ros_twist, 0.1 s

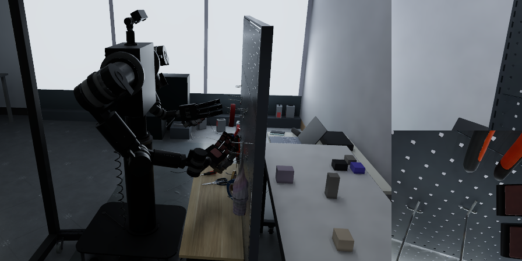R 551 -27 360, 97 19 -12, -9 79 61, 44, tips -30 91 160, -16 155 181, -37 154 137, -35 174 111. L 356 486 368, 79 1 -62, -62 -3 -79, 122, tips -34 -91 164, 69 -223 214, 65 -250 189, 61 -267 155. Camera 528 -1774 1075, -10 93 -34, 99 11 0

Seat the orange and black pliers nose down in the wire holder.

right_twist: {linear: {x: 0.002, y: -0.003, z: -0.052}, angular: {x: 0.00, y: 0.00, z: 0.00}}
right_gripper: {position: 0.043}
right_thumb: {thumb_x: 0.000, thumb_y: 0.000, thumb_z: 0.000}
right_index: {index_x: 0.000, index_y: 0.000, index_z: 0.000}
right_middle: {middle_x: 0.000, middle_y: 0.000, middle_z: 0.000}
right_ring: {ring_x: 0.000, ring_y: 0.000, ring_z: 0.000}
left_twist: {linear: {x: 0.000, y: 0.000, z: 0.000}, angular: {x: 0.00, y: 0.00, z: 0.00}}
left_gripper: {position: 0.122}
left_thumb: {thumb_x: 0.000, thumb_y: 0.000, thumb_z: 0.000}
left_index: {index_x: 0.000, index_y: 0.000, index_z: 0.000}
left_middle: {middle_x: 0.000, middle_y: 0.000, middle_z: 0.000}
left_ring: {ring_x: 0.000, ring_y: 0.000, ring_z: 0.000}
